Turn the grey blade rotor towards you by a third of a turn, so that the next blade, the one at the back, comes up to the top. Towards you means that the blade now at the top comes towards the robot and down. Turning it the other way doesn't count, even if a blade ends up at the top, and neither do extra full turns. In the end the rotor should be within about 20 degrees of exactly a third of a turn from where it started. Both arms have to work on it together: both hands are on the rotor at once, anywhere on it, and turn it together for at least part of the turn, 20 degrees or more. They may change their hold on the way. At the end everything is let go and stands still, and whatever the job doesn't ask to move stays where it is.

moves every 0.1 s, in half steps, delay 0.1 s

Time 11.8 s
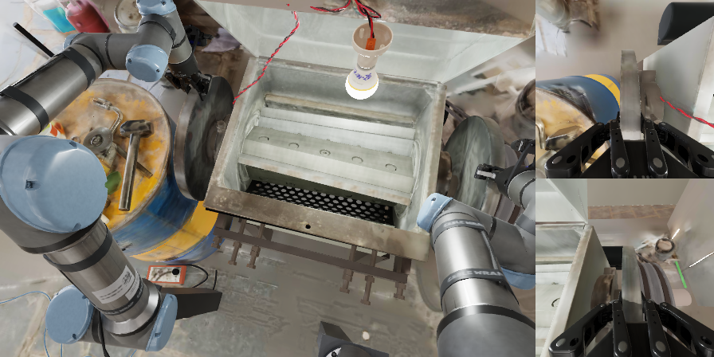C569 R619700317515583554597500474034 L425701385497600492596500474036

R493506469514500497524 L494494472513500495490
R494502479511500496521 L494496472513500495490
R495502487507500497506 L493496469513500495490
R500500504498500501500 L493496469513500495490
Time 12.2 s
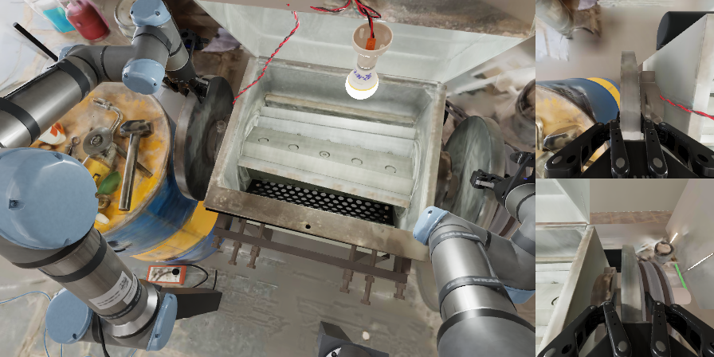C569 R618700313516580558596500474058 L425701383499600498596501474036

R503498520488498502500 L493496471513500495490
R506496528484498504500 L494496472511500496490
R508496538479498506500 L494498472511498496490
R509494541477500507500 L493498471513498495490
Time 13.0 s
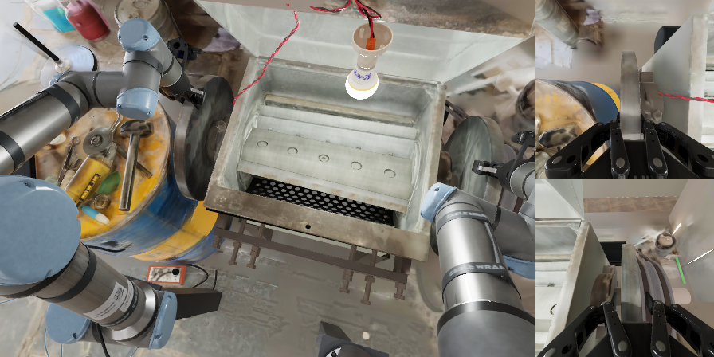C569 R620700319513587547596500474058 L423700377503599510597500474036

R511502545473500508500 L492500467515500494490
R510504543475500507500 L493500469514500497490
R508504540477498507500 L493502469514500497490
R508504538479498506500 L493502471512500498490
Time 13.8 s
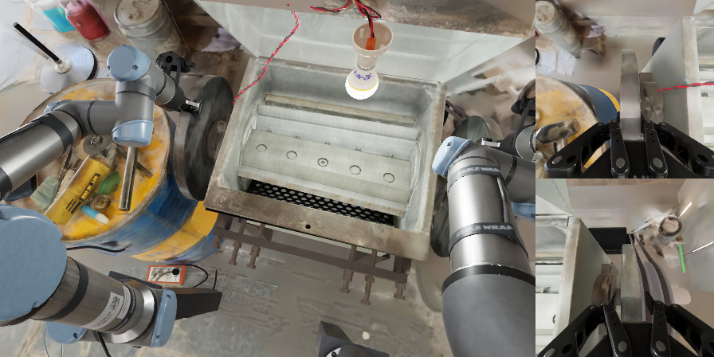C569 R622701328508595529597500474058 L421699371505597522597500474036

R504506522487500505500 L496502484506500498490
R504506522489500504500 L496502484506500498490
R503506520489500504500 L496502484
R503504518491500504500 L497502486506500498490
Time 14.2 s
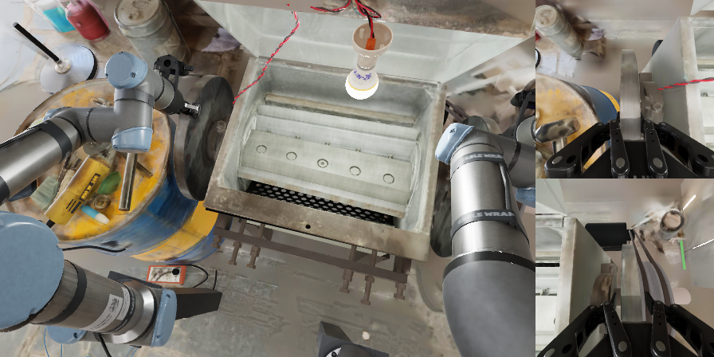C569 R623702331506597524596500474058 L421700370506597525597500474036

R503504518491500504500 L497502486
R502504516493500503500 L498502488
R501504515493500503500 L498502488
R500504513494500502500 L498502490504500499490
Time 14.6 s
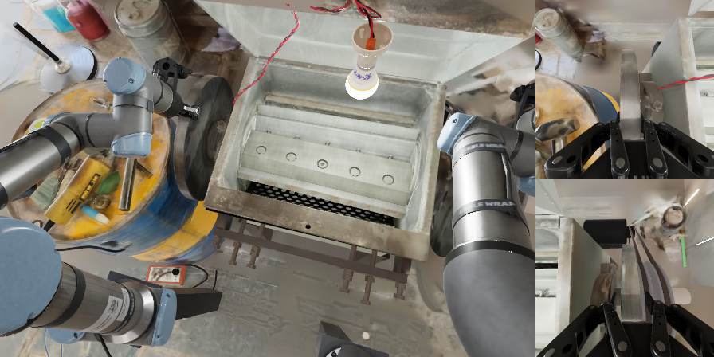C569 R623702332505598520596500474058 L421700369507596527597501474036

R502502512494498502500 L498502490
R502502510 L498502490
R502502510494498502500 L498502490
R502502510 L498502490
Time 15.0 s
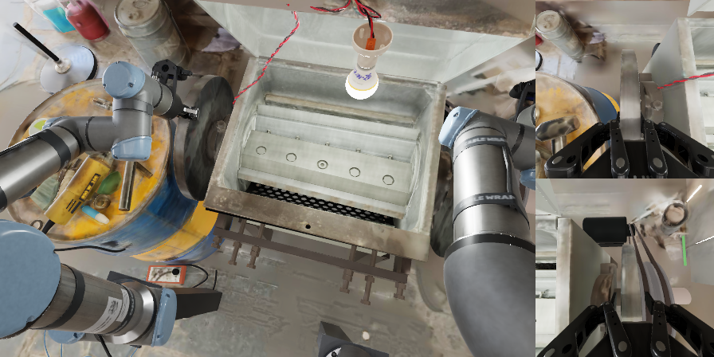C569 R624703334505598518596500474058 L421700368507596528597501474036

R502502510 L499502492501500497490
R500502511496500501500 L499502492
R499502509 L499502492
R499502509496500501500 L499502492
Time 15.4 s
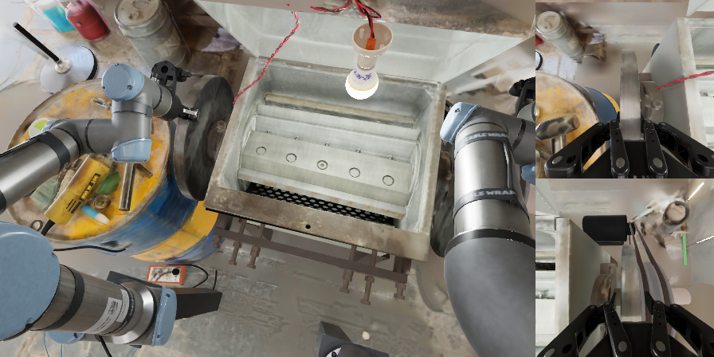C569 R624703334504599516597500474058 L420700367507595529597500474036

R501502508494500502500 L499502492502500499490
R502504510 L499502492
R501502508 L497502493
R500502506498500501460 L497502493502500499521
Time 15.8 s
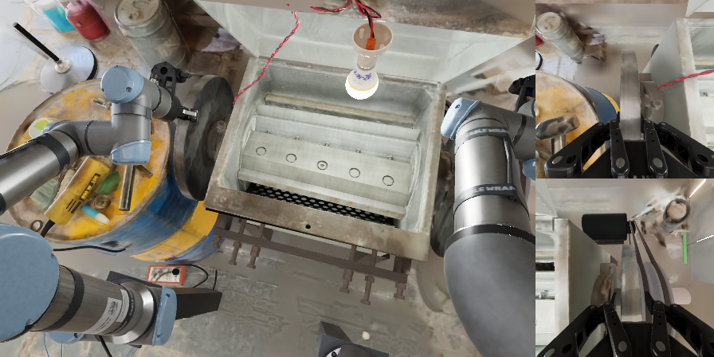C569 R624703335504599514597500474058 L420700367508595530597500474036

R500502504498500501460 L497502493502500499521
R499500503500500500460 L498502494502500499521
L498502494501500497521
R499500503500500500460 L499500496501500497519
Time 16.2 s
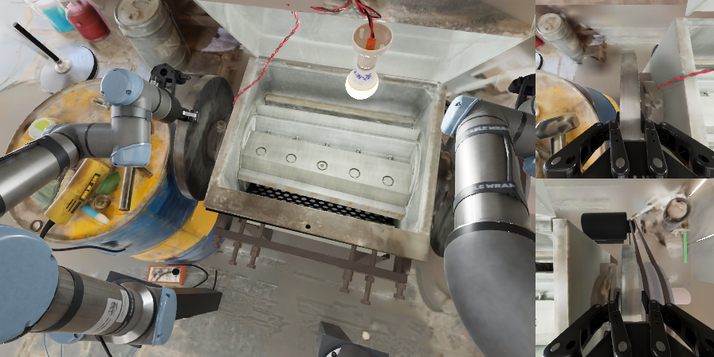C569 R624703336503599513597500474040 L420700366508595530597500474046

R498498501500500500466
R500498500500500500466
R500498500500500500466
hold
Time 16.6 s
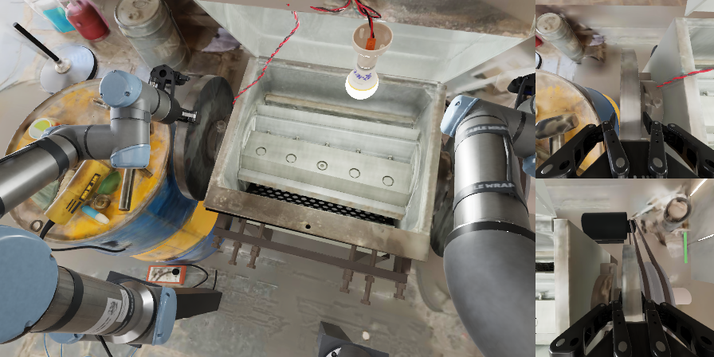C569 R624703336503599513597500474034 L420700366509595531597500474057

R499498498502500499490 L504498511493500503500
R498496494504500499490 L506498521487500505500
R496494489507500497490 L510498533479500508500
R494492483511500496490 L512500538475500507500
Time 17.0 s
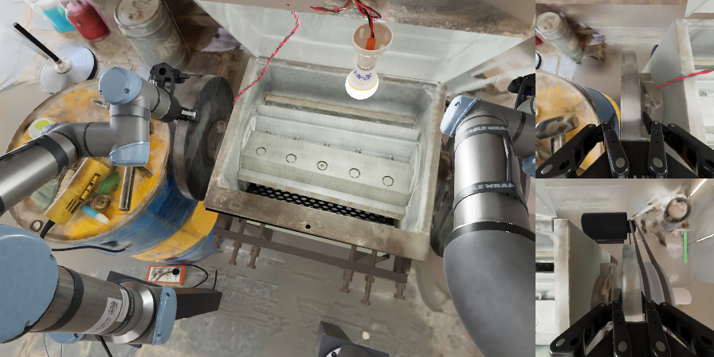C569 R624703336504599514597500474034 L420700368508596528597500474057

R493492477514500497490 L514502542473500508500
R492490473516500496490 L512502544471500509500
R492490473516500496490 L512502544471500509500
R491490471516500496490 L512504544471500509500
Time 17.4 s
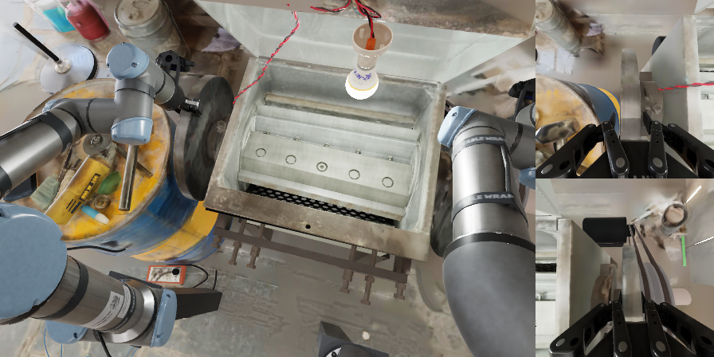C569 R623702334505598519596500474034 L422700372505598519597500474057

R491492471516500496490 L514506544471500509500
R491492469516500496490 L514508544471500509500
R491492469518500496490 L514508544471500509500
R491492469518500496490 L514508542473500508500
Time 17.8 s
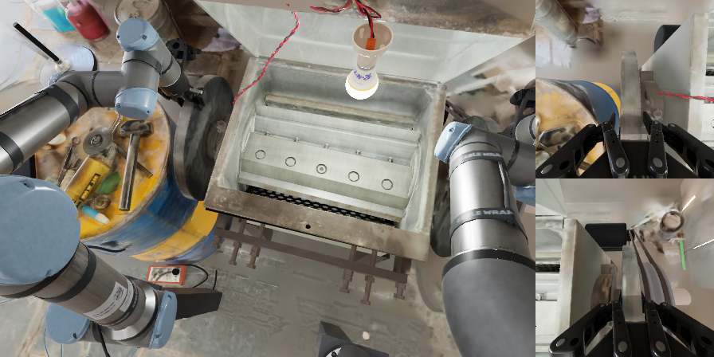C569 R623701331507596525596500474034 L423700378502600507597500474057

R491494469518500496490 L514510542473500508500
R491494469518498496490 L514512542473500508500
R491494469516498496490 L514514542471500509500
R490496467516498496490 L514516542471500509500
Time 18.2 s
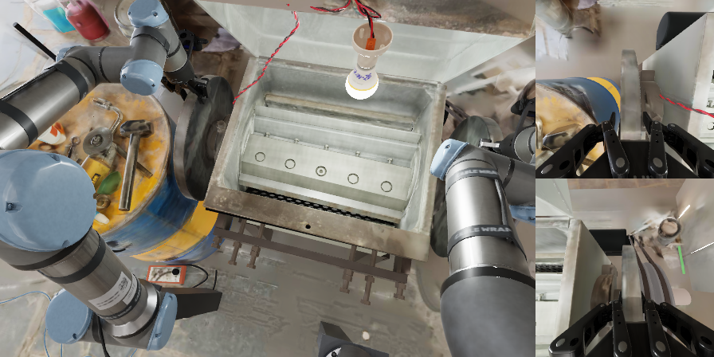C569 R622701328509594533596500474034 L424701383499600496597500474057

R490496467516500496490 L514516542471500509500
R490496467516500496490 L514518542471500509500
R490498467516500496490 L513520540471500509500
R490498467518500496490 L513522540471500509500
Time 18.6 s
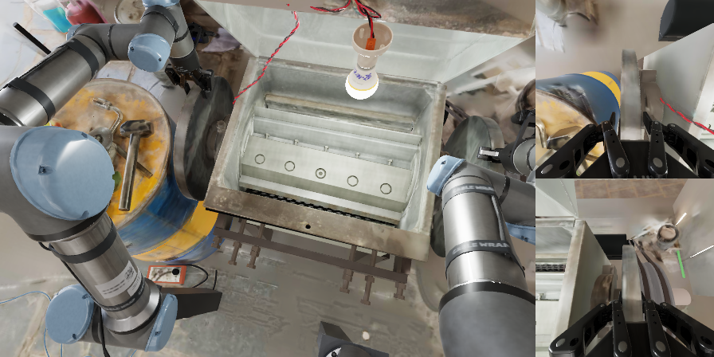C569 R621700324511591539597500474034 L426702388496599484597500474057

R490498467518500496490 L513522540471500509500
R491498469518500496490 L512524538473500508500
R491500469516500496490 L512524538473502508500
R491500469516500496490 L511526536471502509500
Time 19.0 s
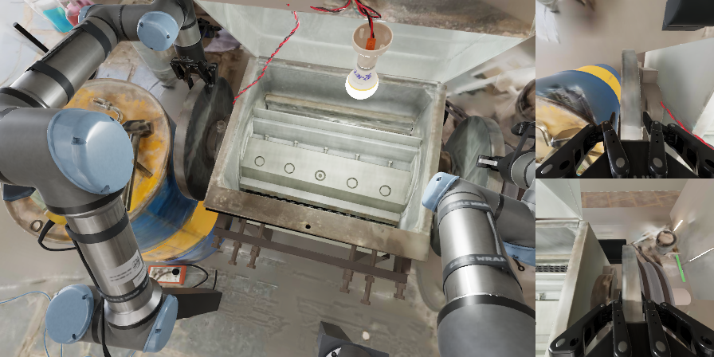C569 R620700321513588546596500474034 L427704393493596473597500475057

R491502469516500496490 L511528536471502509500
R491502469516500496490 L511530536471500509500
R491502469516498496490 L511530536471500509500
R491502471514498497490 L513530534471500509500
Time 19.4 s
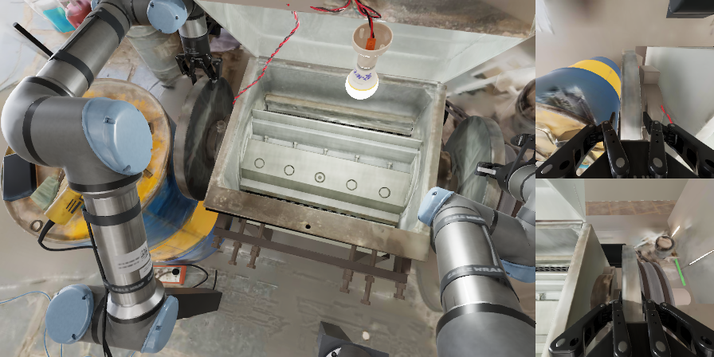C569 R619700318515585551596500474034 L428707398490592462597500474057

R490502474514498497490 L512532532473500508500
R492502479510500498540 L508524522479500506460
R494502485508500499540 L507518514487500505460
R496502489504500500540 L505512507493500503460
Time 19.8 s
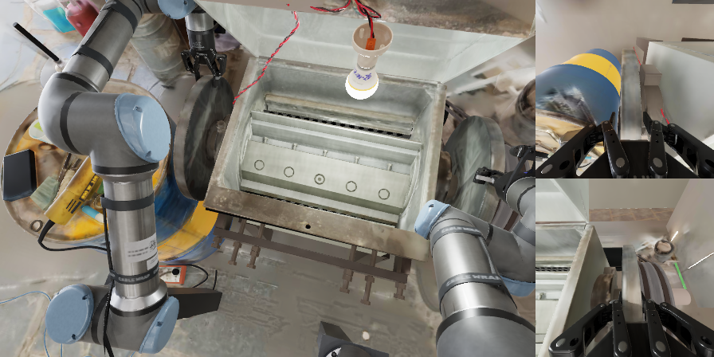C569 R618700314516581556597500474034 L429710402488587452597500475057

R497502493503500501540 L503508501
R499500496502500499540 L501504497500502500460
R499500498502500499532 L499502496503502501463
R499500498500500500518 L499498492504502500463
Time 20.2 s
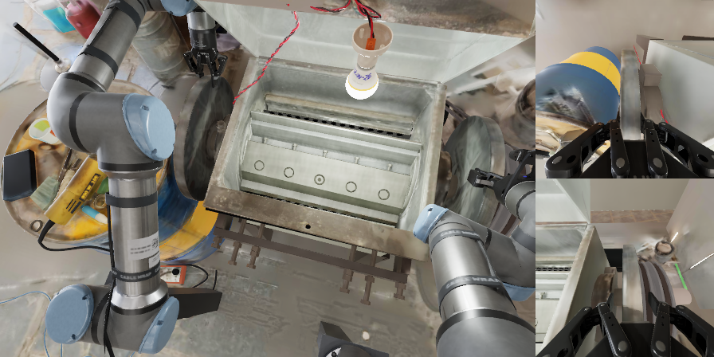C569 R618700314515580557597500474072 L430711402488586451597500475036

R499500498500500500513 L498496488506502500463
R500500500500500500508 L496490482510500498490
L493486477512500498490
L494484472514500497490
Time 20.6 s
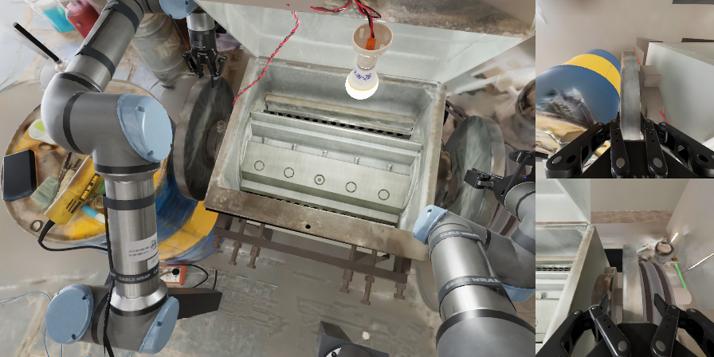C569 R618700314515580558597500474087 L430710402488588454597500474036

L493484471514500497490
L493484471514500497490
L493484469514500497490
L493484469515500494490
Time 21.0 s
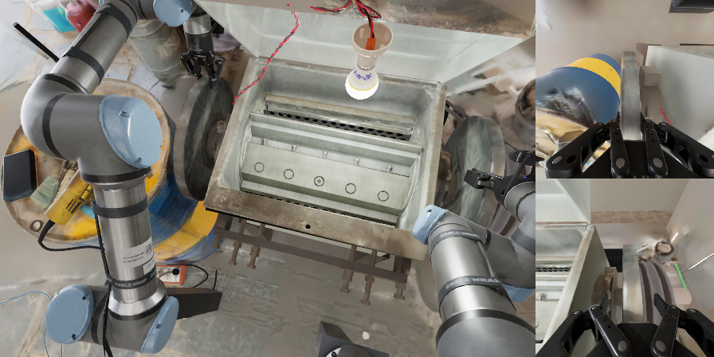C569 R618700314515580558597500474087 L429708400489591460597500474036

L493484469515500494490
L493484469515500494490
L493486469516500496490
L493486469516502496490
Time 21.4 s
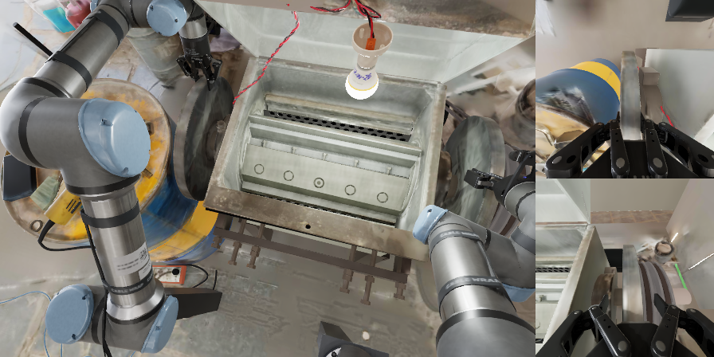C569 R618700314515580558597500474087 L428707397491594467597500474036

L492486467516502496490
L492488467516502496490
L492488467516500496490
L492488467514500497490
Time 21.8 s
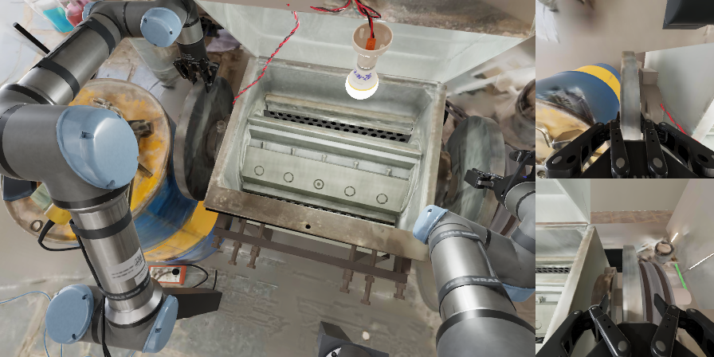C569 R618700314516580558597500474087 L428705394493596474597500474036

L492488467514500497490
L492490467514500497490
L492490467516500496490
L492490467515500494490
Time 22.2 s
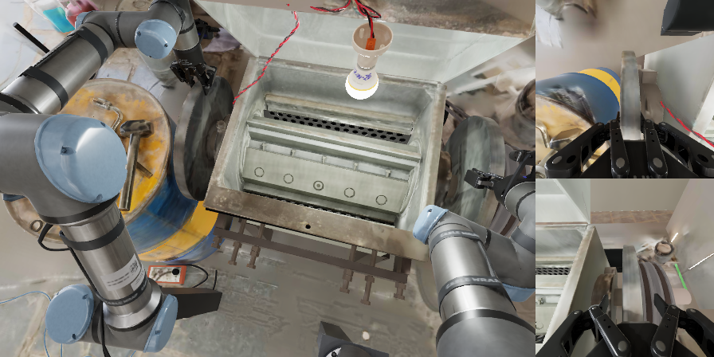C569 R618700314515580558597500474087 L427703391494598480597500474036

L492492467515500494490
R499496498 L492492467515500494490
R499492498 L492492467516500496490
R499480496 L491494465516500496490
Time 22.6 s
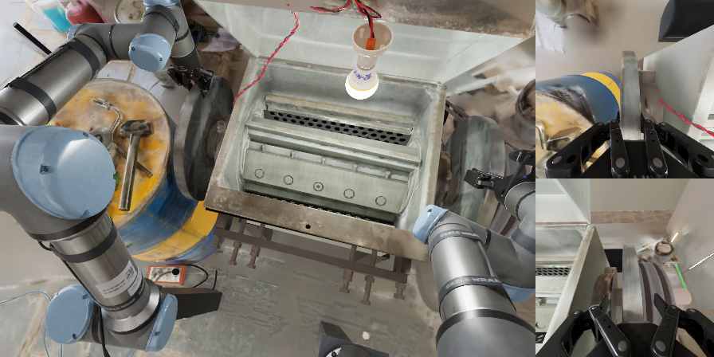C569 R618700314515580558597500474087 L426702387497599488597500474036

R500468494 L491494465516500496490
R500460494 L491494465516500496490
R500454494 L491496465516500496490
R499450492 L491496465516500496490
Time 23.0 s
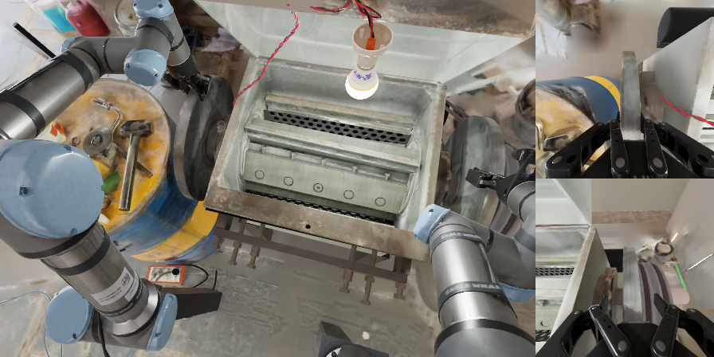C569 R617697313515580557597500474087 L425701384499600495597500474036

R499450492 L491496465516500496490
R499448492 L491498465516500496490
R499448492 L491498465514500497490
R499448492 L491498465514500497490
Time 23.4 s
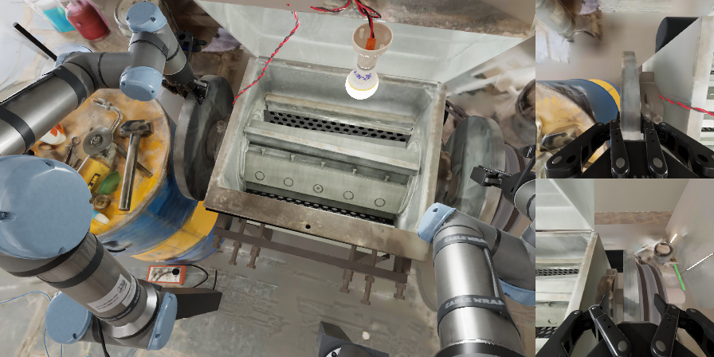C569 R617691312515580557597500474087 L424700381500600502597500474036

R499450492 L491500465514500497490
R499450492 L491500465516500496490
R499450492 L491500465516500496490
R500450494 L491502465516500496490
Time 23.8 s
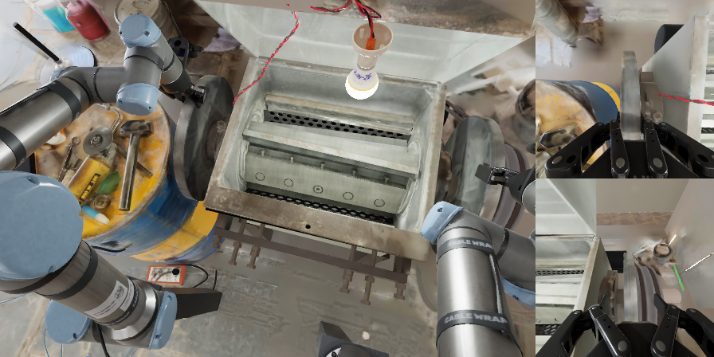C569 R617685311515580557597500474087 L423700378502600509597500474036

R500448494 L491502465516500496490
R500448494 L491502465516500496490
R499448492 L492502467513500495490
R499450492 L493504469511502496490
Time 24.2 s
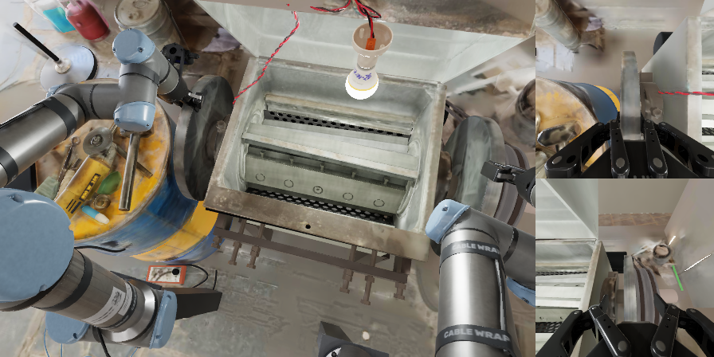C569 R617680311515580557597500474087 L422699375504599516597500474036

R499450492 L495504474509502496490
R499450492 L494504479507500497490
R499450492 L496504484506500498540
R499450492 L498502488502500499540
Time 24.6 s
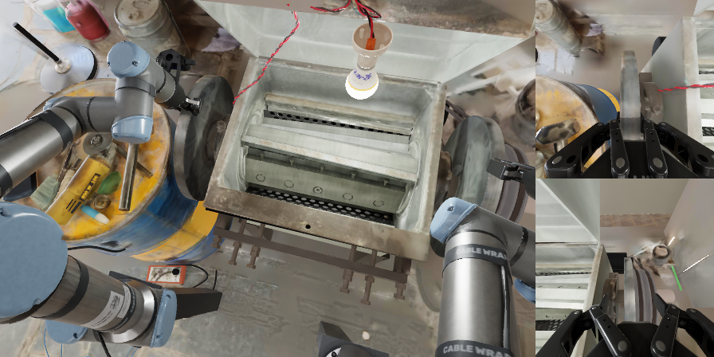C569 R616674310515580557597500474087 L422699372506598521597500474036

R499450492 L498490490500500500540
R499448492 L499478492500500500540
R499448492 L498466494500500500540
R499448492 L499456496500500500530
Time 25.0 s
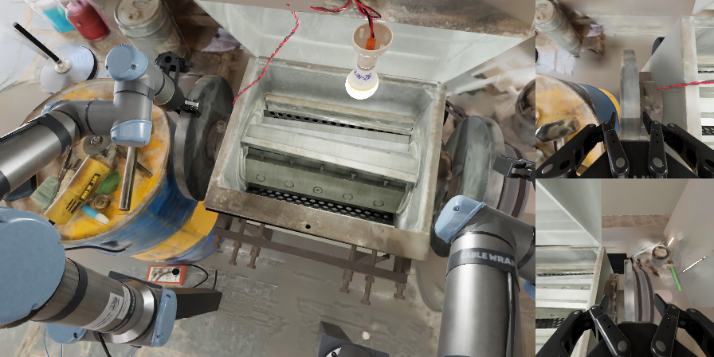C569 R616668309515580557597500474087 L421699371506598521597500474064

R499450492 L499454498500500500515
R500456494 L499452498500500500511
R500460494 L499450498500500500507
R500462494 L499450496
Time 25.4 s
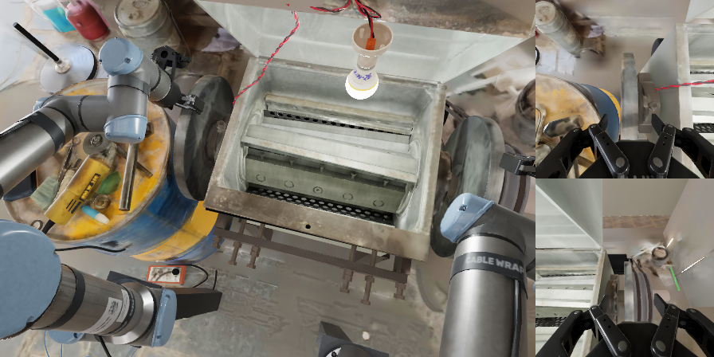C569 R616662308515580558597500474087 L421693370506598521597500474086

R500464494 L499450496
R500466494 L500450496
R500466496 L500448496
R500466496 L500448496
